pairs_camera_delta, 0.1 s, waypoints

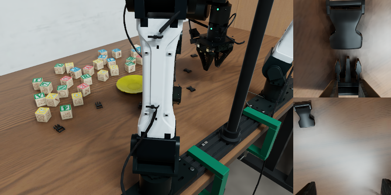R 214 -107 790, 1 83 56, 87 -28 41, 50. L 43 56 703, -1 84 54, 99 9 -12, 18. Camera 456, 0 -83 -56

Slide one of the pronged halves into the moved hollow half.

R: position x=+0 y=+0 z=+0 rotation rx=-0.3 ry=-0.1 rz=+0.1 grip=+1 | L: position x=+2 y=-14 z=+20 rotation rx=+5.1 ry=+0.3 rz=-0.4 grip=-18
